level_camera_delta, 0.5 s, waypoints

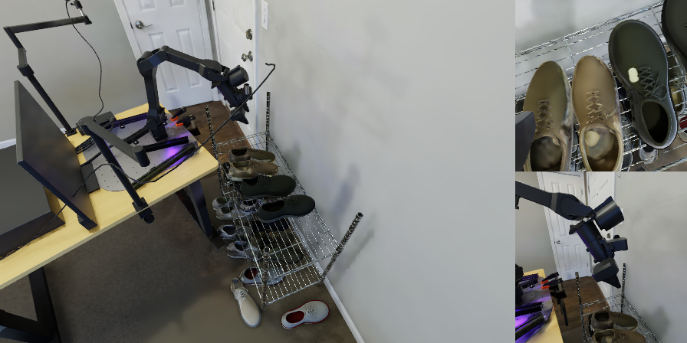R -50 668 909, 51 86 0, -1 0 -100, 86. Camera 818, 0 76 65, 100 0 0

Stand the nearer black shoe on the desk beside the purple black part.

R515687433507480505500
